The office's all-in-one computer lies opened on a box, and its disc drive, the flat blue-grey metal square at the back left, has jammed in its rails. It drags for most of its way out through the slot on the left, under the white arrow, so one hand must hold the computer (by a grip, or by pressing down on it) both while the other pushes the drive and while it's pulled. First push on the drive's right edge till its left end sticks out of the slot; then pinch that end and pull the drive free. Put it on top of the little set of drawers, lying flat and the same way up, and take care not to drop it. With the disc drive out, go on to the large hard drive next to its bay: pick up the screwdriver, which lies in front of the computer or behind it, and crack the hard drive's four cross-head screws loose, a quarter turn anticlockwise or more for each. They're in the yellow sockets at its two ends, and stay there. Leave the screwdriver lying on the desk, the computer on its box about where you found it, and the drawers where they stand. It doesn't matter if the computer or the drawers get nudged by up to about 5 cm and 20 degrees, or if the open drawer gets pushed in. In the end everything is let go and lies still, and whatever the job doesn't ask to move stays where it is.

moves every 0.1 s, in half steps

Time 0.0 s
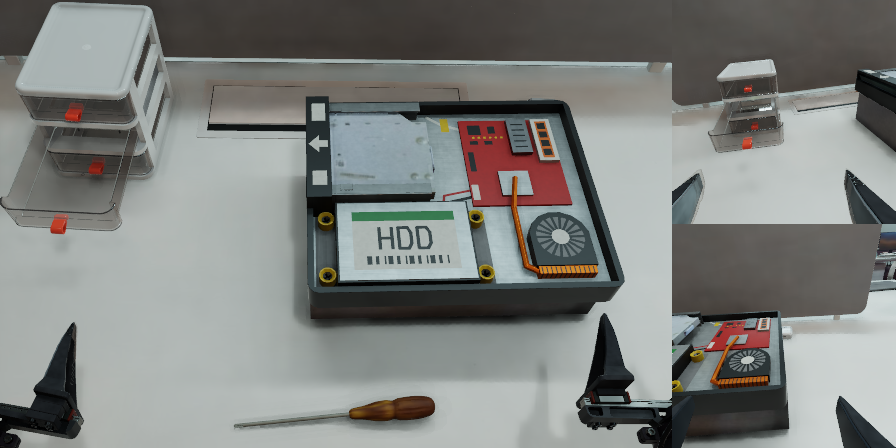C555 R578635320501504600600506499088 L436635319515505599599504484088

L497508512496498500494
L494514524491498501494
L490512535491496501493
L490508539494496499500
L490504544494498499492
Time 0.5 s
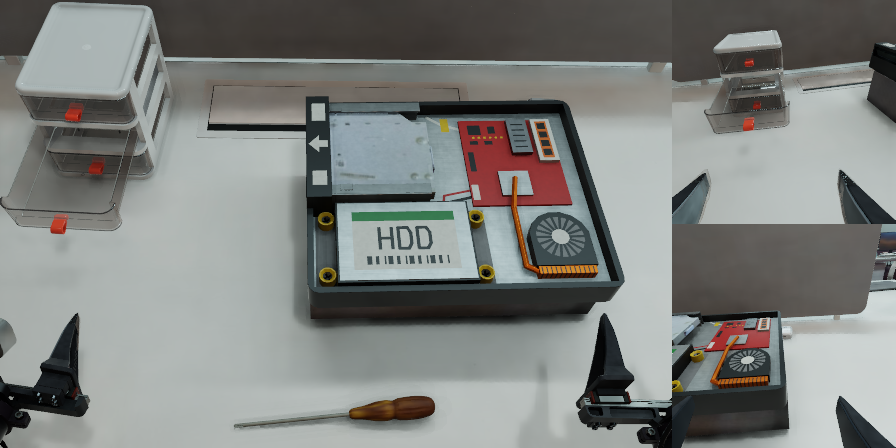C555 R578635320501504600600506499088 L434642325513517598599503487080

L491500546494498499494
L490506554492496499489
L488512560487496499491
L481514566487494499485
L482518568485494500489
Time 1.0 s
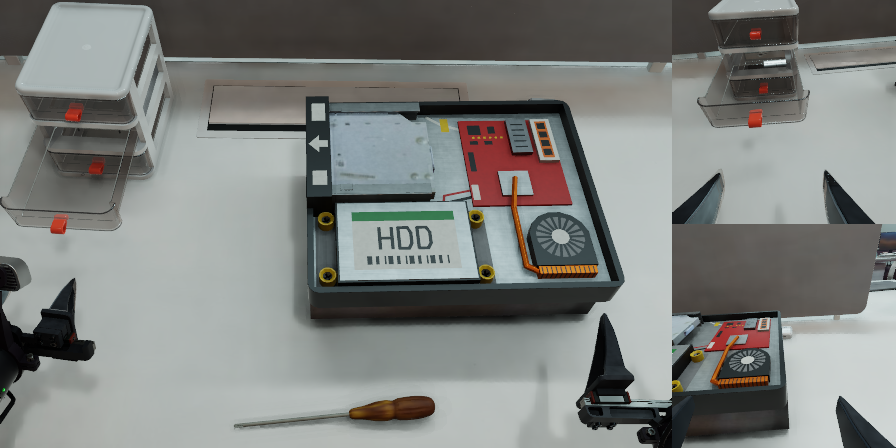C555 R578635320501504600600506499088 L431649337509531594600501490061

L488514554489496500494
L488514554489494500490
L485520561487494501490
L488516549489494500495
L491516546492496499500
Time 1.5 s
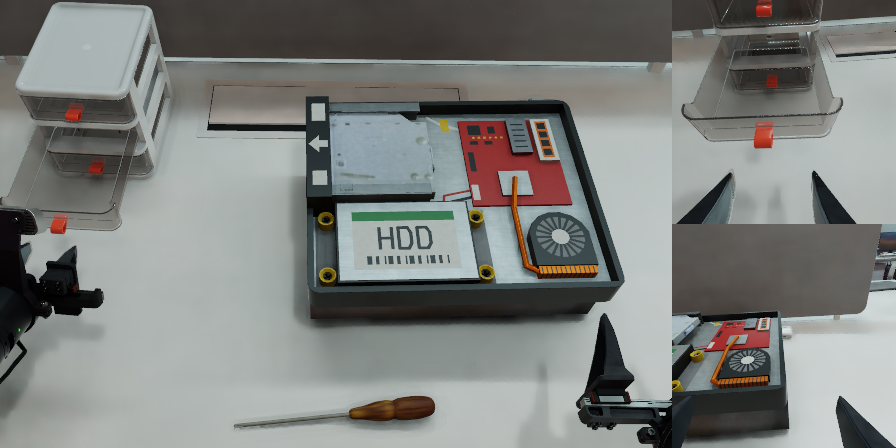C555 R578635320501504600600506499088 L428654350505543590600500494047

L494516550494498499500
L497508538
L499500534
L500496537
L500494535
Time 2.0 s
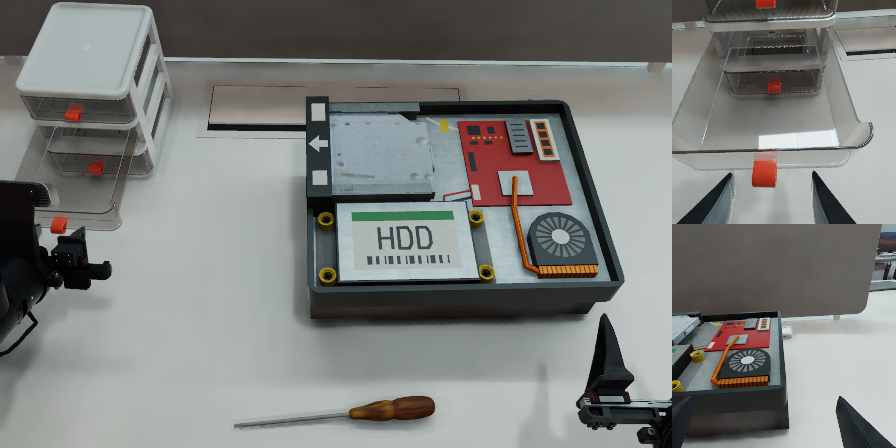C555 R578635320501504600600506499088 L427658360504547588600500495047

L501492529
L500492526
L499492523
L500492520
L500492515
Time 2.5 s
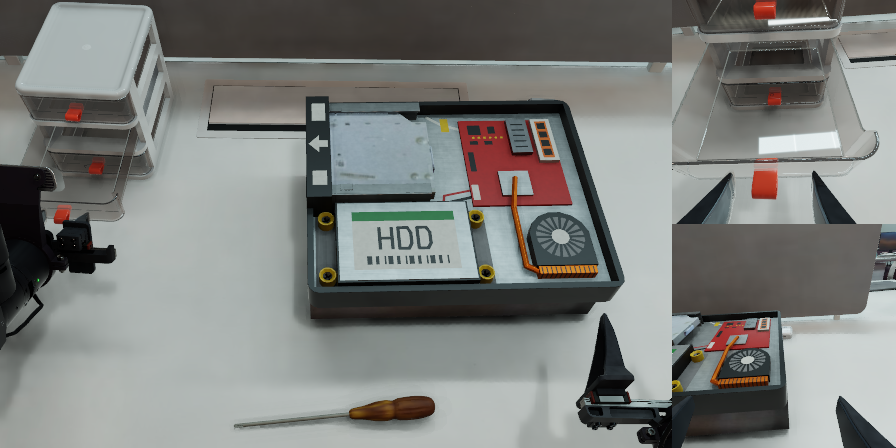C555 R578635320501504600600506499088 L427658364504547588600500495047

L499494517
L500494520
L500494515
L501492507
L500492504
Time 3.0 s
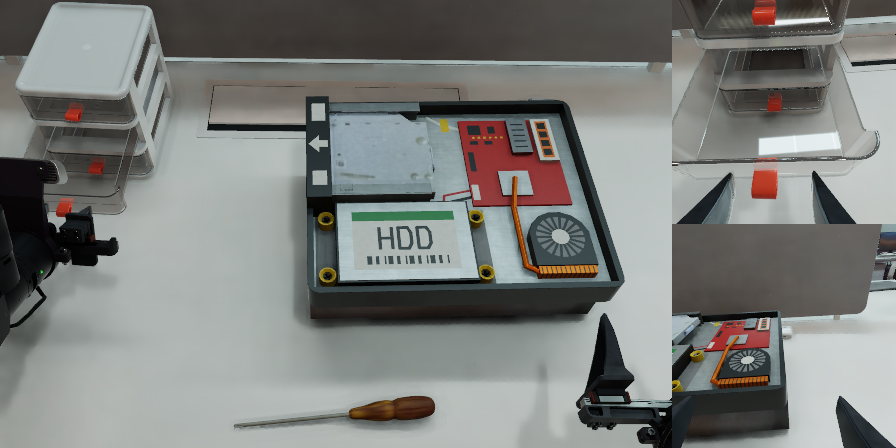C555 R578635320501504600600506499088 L428658366504546588600500495047

L500494504
L500494504
L500494504
L498494504
L499496502
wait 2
L499496517
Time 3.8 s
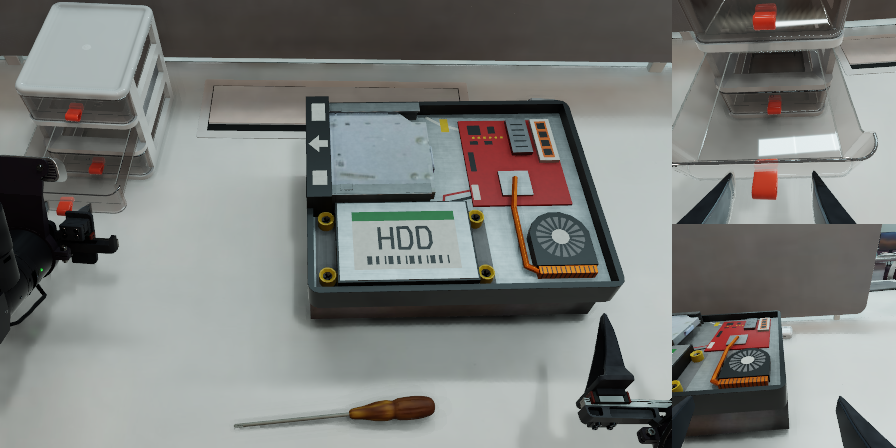C555 R578635320501504600600506499088 L428657367504546589600500495047

L501496533
L504498552
L504504562
L505504565
L504504562
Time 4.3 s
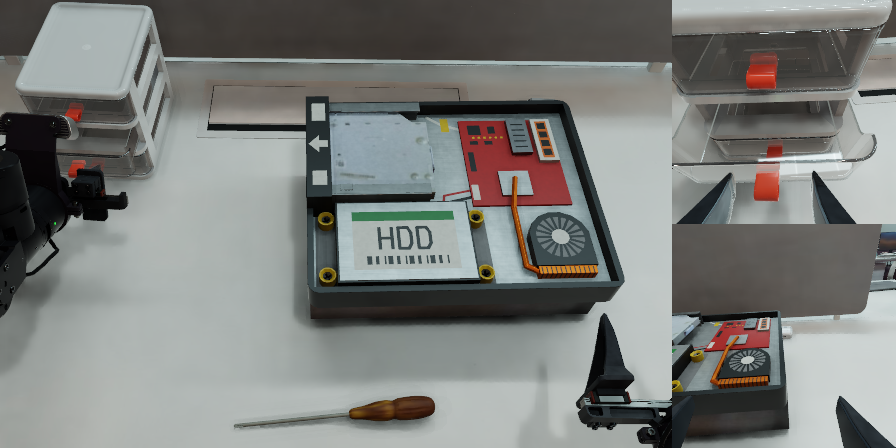C555 R578635320501504600600506499088 L428656382504545589600500495047

L503504549
L502504536
L502504520
L502504512
R493500510494494498492 L504498486497498501495
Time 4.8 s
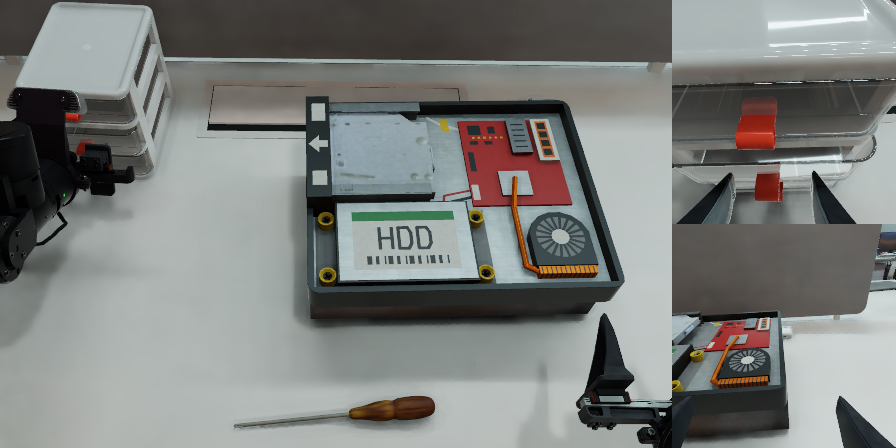C555 R578636320500506600600506499087 L429656389504545589600500495046

R487498521490488493492 L505492467497498501495
R475486533487480490491 L515478450496496494495
R469478541486474487494 L525472441492492488500
R464478550483470484486 L553472446483482473494
R457480556479464482489 L572478452475472461495
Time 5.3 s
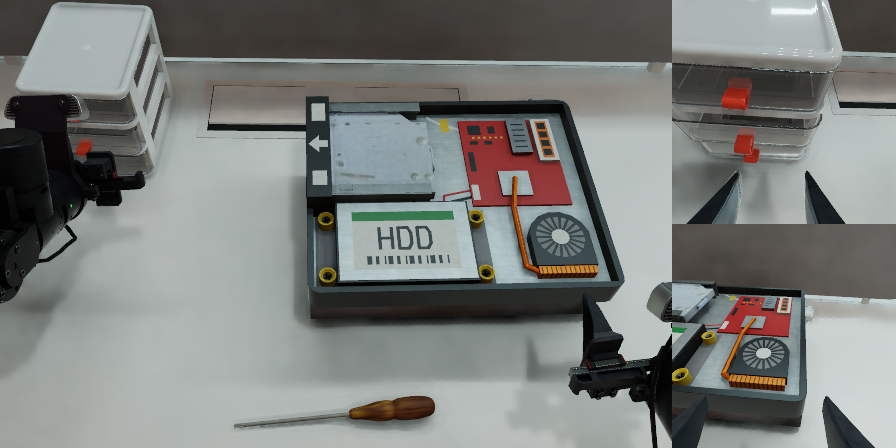C555 R574637328488523597599500512071 L434650379503548588600493501038

R453482565474460480481 L582482455471466455492
R450488568468456478485 L582482456470462453494
R450494566466456477480 L579484457468460452492
R450496561464456478486 L580484456466460451495
R452498556466458479482 L580484454466460451493
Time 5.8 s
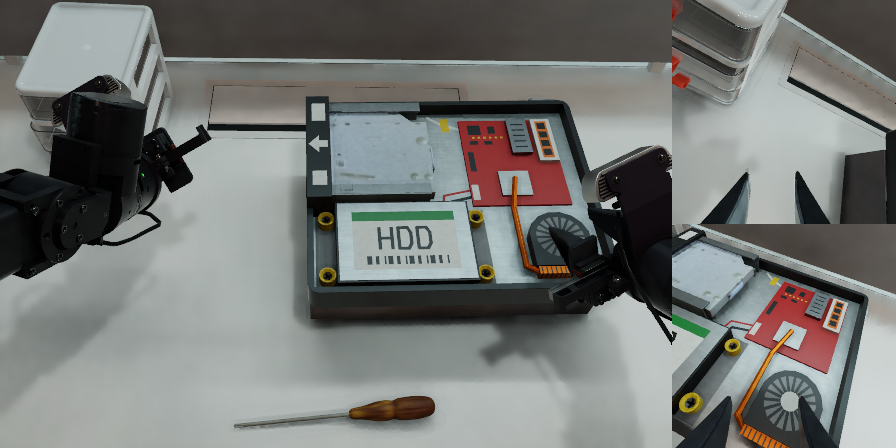C555 R563633347464553577588492546037 L459642370504566575584457534026

R456500548467460481488 L580486454466460453495
R458502543468462482484 L579490453466460453492
R459500539469464485489 L579488453465460455494
R462500534471466486486 L580486454468460454492
R463500530471468486491 L583486453466460453495
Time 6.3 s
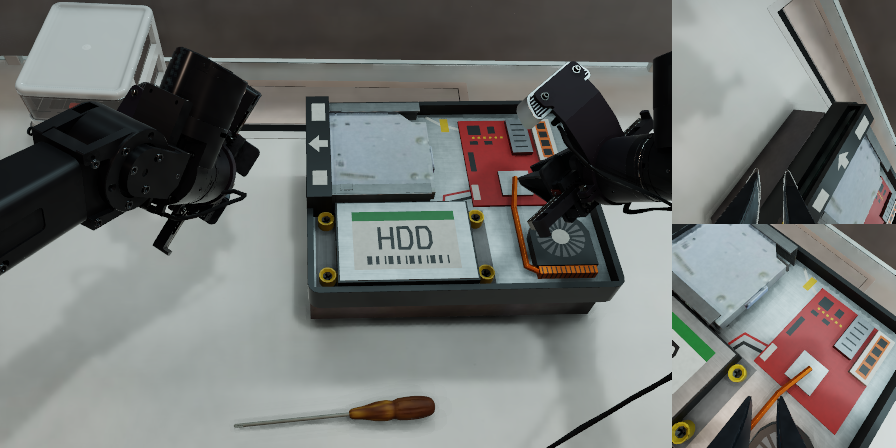C555 R555633361457575551572495569013 L481635361512579560549443566014

R468498525474472489492 L583486453466462453494
R472498519478476491500 L583484453466462453500
R480498511482482492494 L585482453466462453500
R483498504487486495500 L587482454465462455500
R491498496493492497500 L563490464473470467493
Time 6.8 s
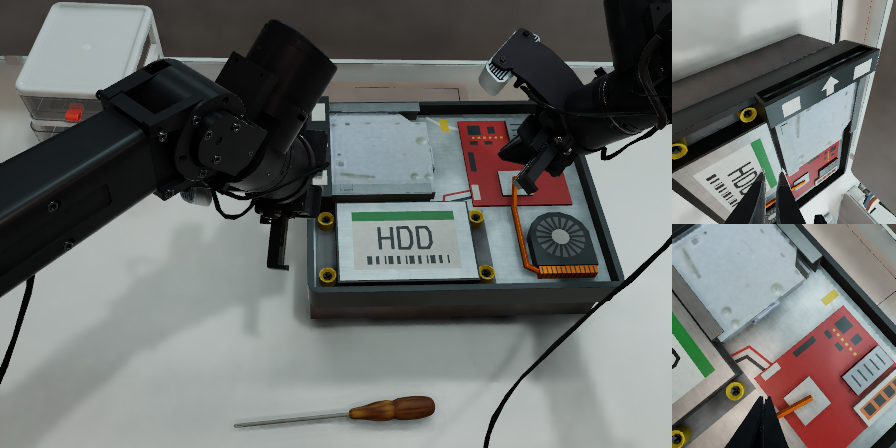C555 R551633367456583534561500579000 L501629353527584548509448585007

R494498493496494500500 L542496472480478476493
R496496494 L516500483488488488500
R496496494 L504504491493496497500
R496494494 L497506492
R495494496 L496506494
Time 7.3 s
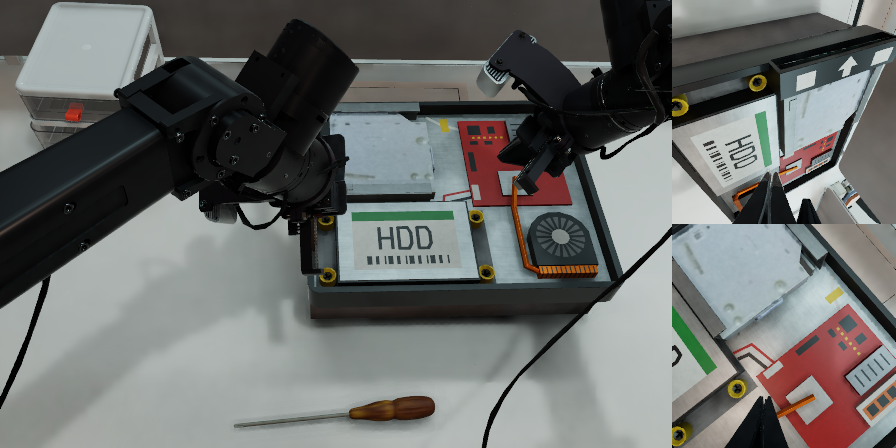C555 R551633366456584532560501580000 L506628351532584544495455589000

R495494496 L496506494
R497496497 L496506494
R499498497 L498504495
hold
hold
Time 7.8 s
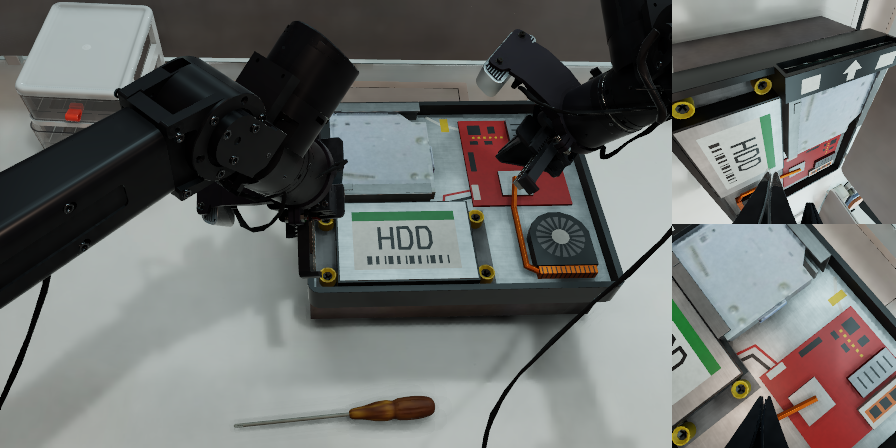C555 R550633366455584531559502580000 L506629350531585543496456590000

hold
hold
L495508526496500494500
L493516553493498486500
R492508509500494500500 L483528591490498478500
R485516520499486497500 L485532613488500471500
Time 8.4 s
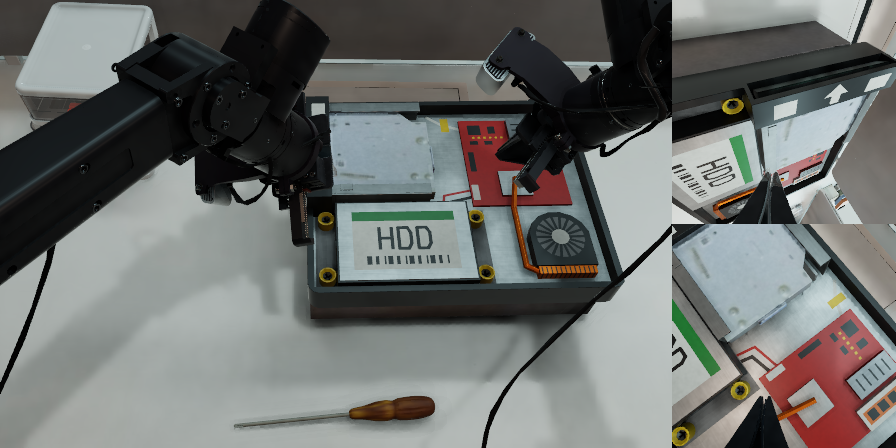C555 R550633367455584531558501582000 L503633362537584539489462592000

R474530535499476497500 L485536611488502471500
R468540541497468497500 L490536596489504474500
R466544540497466497500 L498536556494506484500
R467544536497466497500 L501540524496504494500
R469542526497474497500 L501540503495502502500
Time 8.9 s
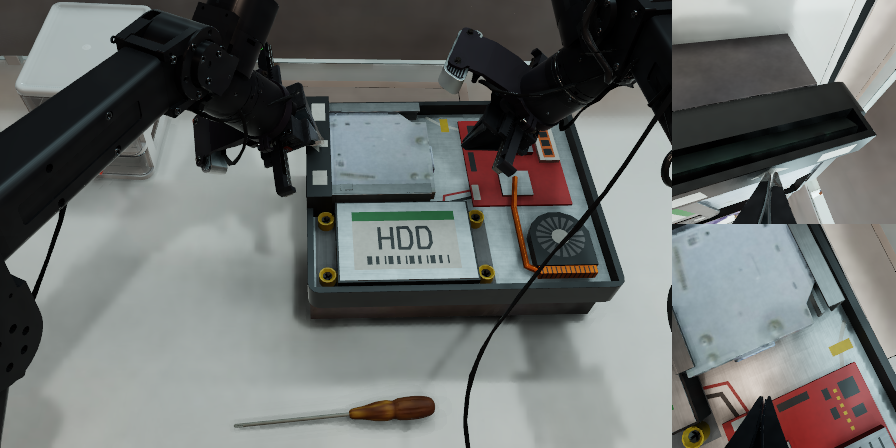C555 R543640377451585520539501592000 L500642379548581533484471594000

R474544515496482498500 L492550492491500507500
R476542505498490499500 L485568485484498513500
R480540502 L479584478480498517500
R475526502 L474602474475496522500
R471512503 L469618470469496526500
